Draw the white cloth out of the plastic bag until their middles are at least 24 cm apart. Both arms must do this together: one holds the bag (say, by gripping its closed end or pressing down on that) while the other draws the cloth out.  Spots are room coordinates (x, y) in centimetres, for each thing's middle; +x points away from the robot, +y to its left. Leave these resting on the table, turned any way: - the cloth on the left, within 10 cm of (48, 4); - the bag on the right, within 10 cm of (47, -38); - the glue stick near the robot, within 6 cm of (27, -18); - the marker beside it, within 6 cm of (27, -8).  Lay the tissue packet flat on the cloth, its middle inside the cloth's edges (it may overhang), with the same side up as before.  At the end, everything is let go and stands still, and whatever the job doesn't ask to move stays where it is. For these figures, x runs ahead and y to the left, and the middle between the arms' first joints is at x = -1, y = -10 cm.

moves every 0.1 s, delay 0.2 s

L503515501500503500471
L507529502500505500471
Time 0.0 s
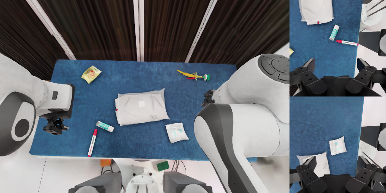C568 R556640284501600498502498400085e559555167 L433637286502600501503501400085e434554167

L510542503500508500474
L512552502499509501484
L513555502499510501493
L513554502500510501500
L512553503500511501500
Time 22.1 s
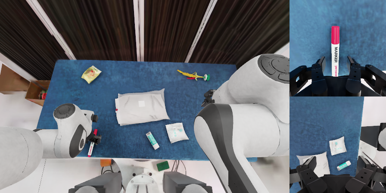C568 R556640284501600498502498400085e559555167 L433710269500598478599497487044e434550226

L500511509
L500509510
L499509510
L499509509
L499509509
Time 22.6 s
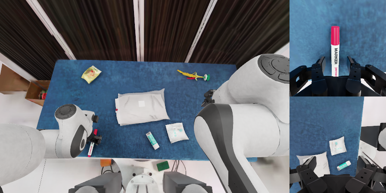C568 R556640284501600498502498400085e559555167 L433712269500598478599497487044e434550228

L499509509
L499509509
L500509509
L500509508
L500509507
L500508506
L500507505
L500506505
L500505505
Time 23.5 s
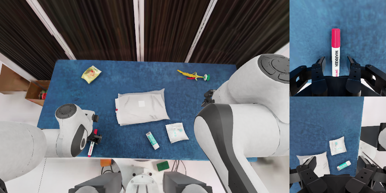C568 R556640284501600498502498400085e559555167 L433712270500598479599497486044e434551230

L500505505
L500505505
L500505505
L500505505
L500505504
L500504503
L500503502
hold
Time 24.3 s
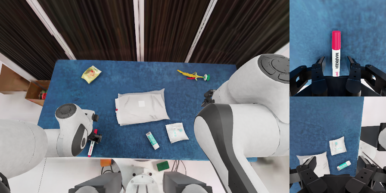C568 R556640284501600498502498400085e559555167 L433713271500598479599497486044e434551231

hold
hold
hold
hold
L501499500500501500460
L501499500500501500460
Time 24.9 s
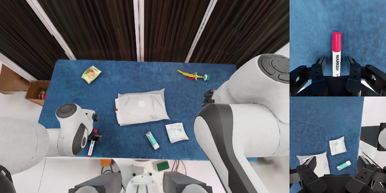C568 R556640284501600498502498400085e559555167 L433714271500598479599497487044e434552233

L501499499500500500460
L500497498500501500468
L502496497499502500478
L503496497499502500484
L503496496499501500484
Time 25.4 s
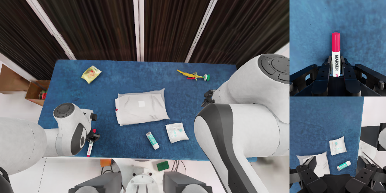C568 R556640284501600498502498400085e559555167 L431714272501598480599497487016e434552232

L503496496499501500484
L503496496
L503496496
L503496496
L503496496
L503473496499494500490
L503450497500487500490
L516439500501479500490
L530436502502475500490
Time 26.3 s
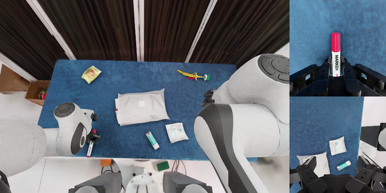C568 R556640284501600498502498400085e559555167 L432712271501597478599496488016e434551229

L542455499502476501490
L549475496502479501490
L550493495501481501490
L535501494500486501490
L533504497499487501490
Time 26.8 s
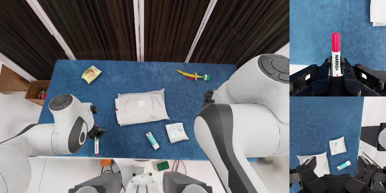C568 R556640284501600498502498400085e559555167 L445695273507598480599496513016e435546208

L535505500500485501490
L542506503500484501490
L533506505501487501490
L535507507501487502490
L538508509501486501490
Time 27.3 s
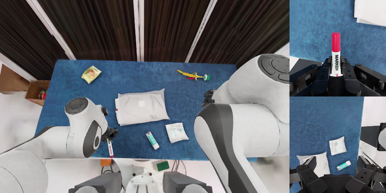C568 R556640284501600498502498400085e559555167 L459694270510597480596496527016e437546207

L545509510501484501490
L536509510501487501490
L536516510500487501490
L535521510500485501490
L536525510500485501490
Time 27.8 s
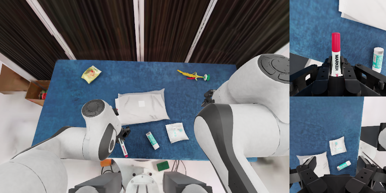C568 R556640284501600498502498400085e559555167 L473695270512598482592496539016e440547209

L528523509500488501490
L520526508500492501490
L512528509500494501490
L508528509500495501490
L507527508500495500490
